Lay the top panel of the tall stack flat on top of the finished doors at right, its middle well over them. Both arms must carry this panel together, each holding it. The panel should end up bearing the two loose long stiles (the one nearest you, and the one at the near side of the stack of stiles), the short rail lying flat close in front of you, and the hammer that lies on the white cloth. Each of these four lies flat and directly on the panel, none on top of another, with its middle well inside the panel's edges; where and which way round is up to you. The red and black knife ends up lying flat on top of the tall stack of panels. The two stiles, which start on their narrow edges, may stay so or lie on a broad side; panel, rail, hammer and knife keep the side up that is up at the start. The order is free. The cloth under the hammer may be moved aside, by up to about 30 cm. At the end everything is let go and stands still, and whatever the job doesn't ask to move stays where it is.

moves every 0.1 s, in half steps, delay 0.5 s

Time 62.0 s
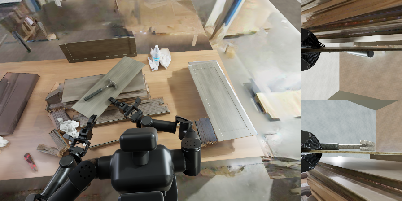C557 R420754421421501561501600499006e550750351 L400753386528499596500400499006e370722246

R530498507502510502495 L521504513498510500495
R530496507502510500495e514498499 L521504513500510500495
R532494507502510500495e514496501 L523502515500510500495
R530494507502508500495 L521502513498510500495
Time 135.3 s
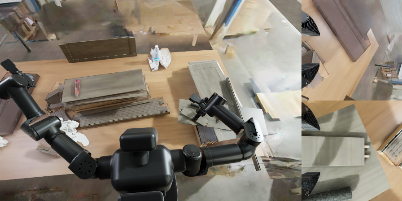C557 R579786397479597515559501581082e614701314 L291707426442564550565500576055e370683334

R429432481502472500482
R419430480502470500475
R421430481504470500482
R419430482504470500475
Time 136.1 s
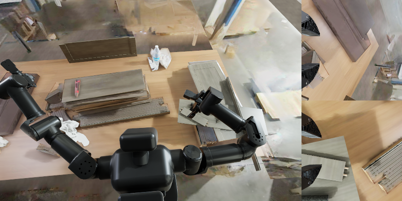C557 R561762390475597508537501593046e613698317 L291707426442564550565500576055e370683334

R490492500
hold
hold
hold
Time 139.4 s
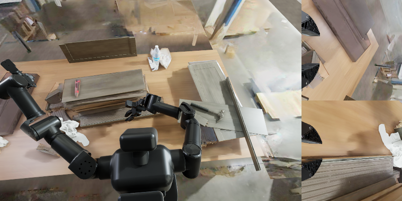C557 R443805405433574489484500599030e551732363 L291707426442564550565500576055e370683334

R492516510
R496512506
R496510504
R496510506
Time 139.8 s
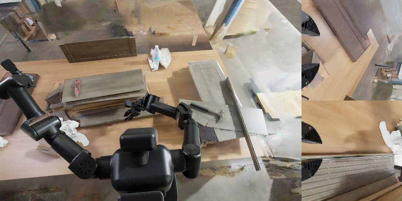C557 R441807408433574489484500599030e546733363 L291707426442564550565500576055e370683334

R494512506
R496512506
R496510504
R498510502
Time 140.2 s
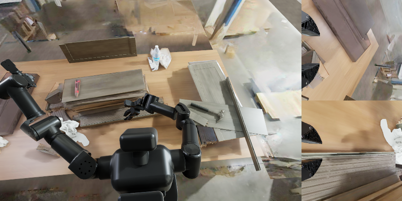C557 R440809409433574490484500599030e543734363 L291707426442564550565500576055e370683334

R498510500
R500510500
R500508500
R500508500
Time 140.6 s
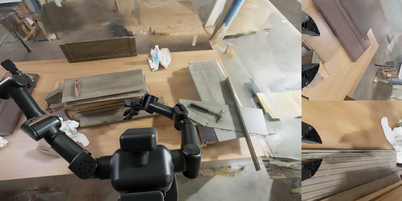C557 R439811411433574489484500599030e541734362 L291707426442564550565500576055e370683334

R498506500
R500506498
R500506498
R500508498
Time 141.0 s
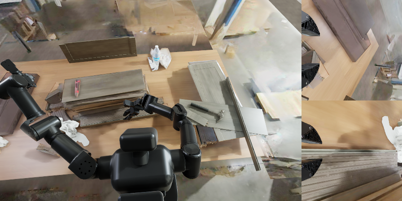C557 R438812411433574490484500599030e539735362 L291707426442564550565500576055e370683334

R500508498
R500508498
R500508498
R500508498
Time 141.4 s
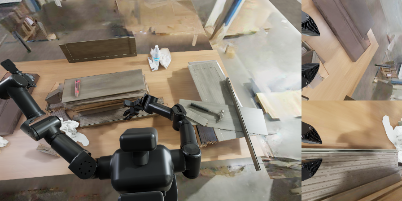C557 R438813411433574489484500599030e538735362 L291707426442564550565500576055e370683334

R500508498
R502508498
R502510496
R502510496
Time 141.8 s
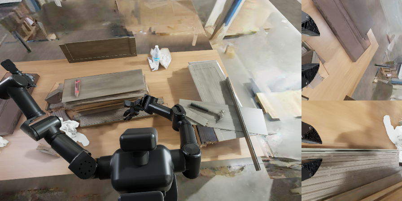C557 R438814411433574490484500599030e538735362 L291707426442564550565500576055e370683334

R502510496
R504510496
R504510496
R504510496
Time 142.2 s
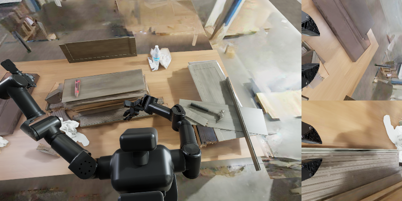C557 R438814411433573490484499599029e537735362 L291707426442564550565500576055e370683334

R504510496
R504510496
R504510496
R504510496
R504510496498500498471
R504510496498500498471
R504510494498498498479
R506510494500498498490
R506510494500500496490
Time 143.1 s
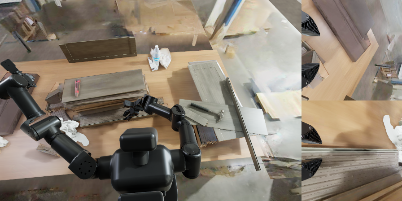C557 R438814412433573490484499599029e537735362 L291707426442564550565500576055e370683334

R504510494500500496489
R506508492
R506504490
R507500484
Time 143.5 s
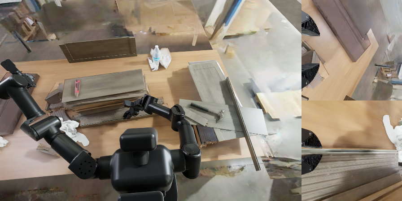C557 R438814412433573489484500599012e537735362 L291707426442564550565500576055e370683334

R507498482
R505498478
R503498474
R501500472
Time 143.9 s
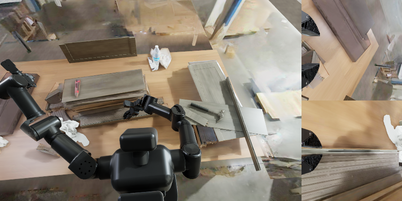C557 R438814411433574490484499599012e538735362 L291707426442564550565500576055e370683334

R501500474
R501502482
R498504490
R498504494498500502514
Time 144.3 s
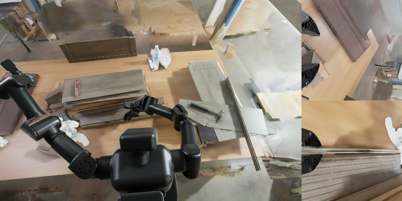C557 R439814408434575490484500599012e542736362 L291707426442564550565500576055e370683334

R498504494498500502508
R500504496498500500507
hold
hold
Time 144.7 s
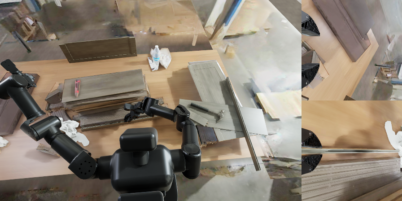C557 R440814405434575490484499599012e544736361 L291707426442564550565500576055e370683334

hold
hold
R502506500
R502512500
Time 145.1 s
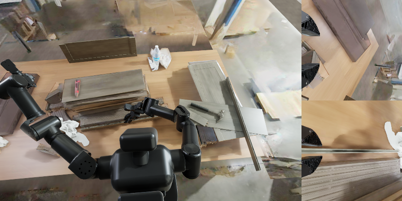C557 R439815404434574489484500599019e544737361 L291707426442564550565500576055e370683334

R504522498
R504530496
R504528498
R504522498
R502512498500500500481
R502508498500500500481
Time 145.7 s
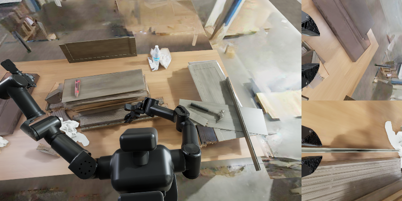C557 R440816404434574489484500599019e544737361 L291707426442564550565500576055e370683334

R500502500500500500487
R500502500500500500489
R500502498500500500489
R500502498500500500489
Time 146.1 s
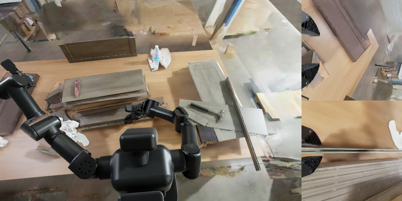C557 R440821404434574489484500599014e542739360 L291707426442564550565500576055e370683334

R500496498
R500488498
R500474496
R498462498
R496440496
R496426494
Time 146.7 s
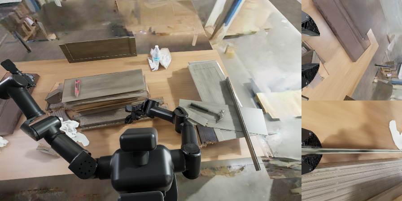C557 R440821404434574489484501599012e543739360 L291707426442564550565500576055e370683334

R500410494
R504404494
R512392497
R516384497
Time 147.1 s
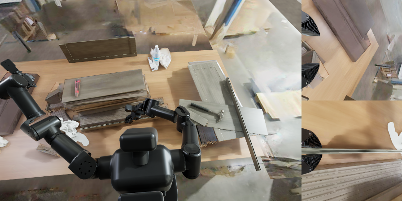C557 R441815403434575488484502599012e546736361 L291707426442564550565500576055e370683334

R518380499
R520380497
R522380497
R522378497
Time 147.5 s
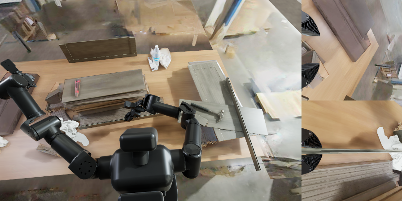C557 R443801401434575488484502599012e552731363 L291707426442564550565500576055e370683334

R520380497
R520380499
R522380499
R522380499
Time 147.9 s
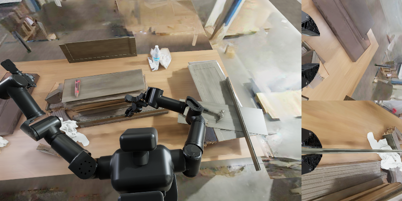C557 R448776399434574488484502599012e560720365 L291707426442564550565500576055e370683334

R522380497
R522380497
R518402499
R514424501
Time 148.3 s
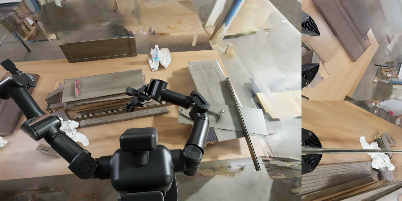C557 R453754398434574488484502599012e565710366 L291707426442564550565500576055e370683334

R508462500
R502482504
R500496502
hold
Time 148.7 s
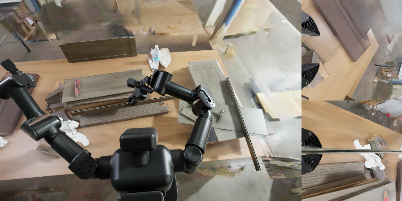C557 R457733397434574488484501599012e567700367 L291707426442564550565500576055e370683334

hold
hold
hold
hold
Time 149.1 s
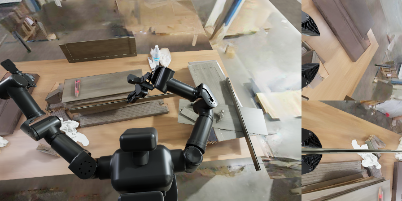C557 R458729397434574489484501599012e568696366 L291707426442564550565500576055e370683334

R506500506502502500490e504498498
R525506525500508500490e518500493
R552516548500518500490e537502484
R583526572498528500490e555504474
R614534587498534500490e570506463
R644542598496542500490e582506452
R672548602496550500490e589506438
R700554597496554500490e593506424
R729556584496558500490e594504410
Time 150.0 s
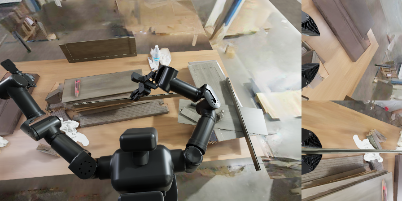C557 R465730403433574494492500600012e573696364 L291707426442564550565500576055e370683334

R753558567498562500490e591504398
R770558546498566500490e585504386
R782560516498568500490e573502377
R787556489498568500490e562500373
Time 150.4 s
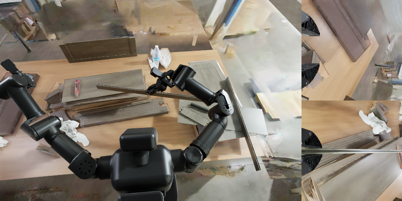C557 R495738423434574514523502597012e589697353 L291707426442564550565500576055e370683334

R786552459498568500490e548498370
R775548434498566498490e534496371
R758544411498562498490e521496377
R731538396498558498490e511496386
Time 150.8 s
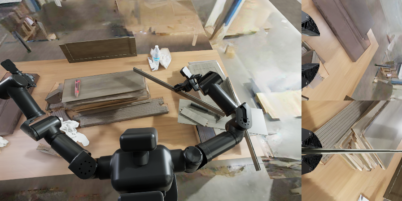C557 R552749436448573544567503574012e607698330 L291707426442564550565500576055e370683334

R703532389498552498490e503496396
R669524393500544498490e496496412
R634518406500536496490e493496428
R595516424500526498490e492496448
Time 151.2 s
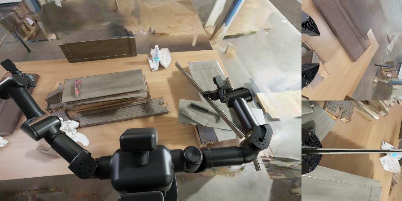C557 R607758425473574562593503537012e615697305 L291707426442564550565500576055e370683334

R552510454500516500490e495498470
R521504479500506500490e499500488
R502502494
hold
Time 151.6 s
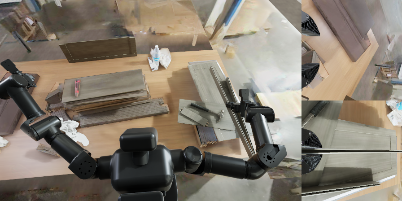C557 R643763404496574567600500505012e616697288 L291707426442564550565500576055e370683334

hold
hold
R500508500
R500514500
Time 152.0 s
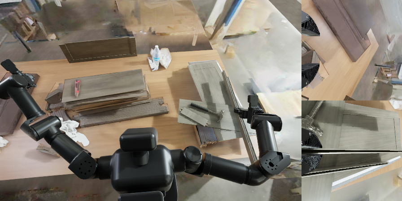C557 R650764398500574567600501499012e615696282 L291707426442564550565500576055e370683334

R500524500
R500528500
R500522500
R500522500
R502526500
